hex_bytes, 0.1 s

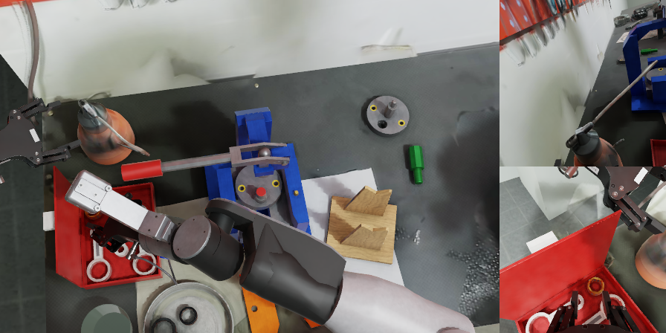R -235 853 247, -71 63 33, 43 1 90, 30. L -294 793 377, 76 36 54, 45 31 -84, 61. Camera 918, 0 93 36, 100 0 0

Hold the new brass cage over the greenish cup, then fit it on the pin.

7FD83B86281A7FD7E692880880281183884A6AA1CE
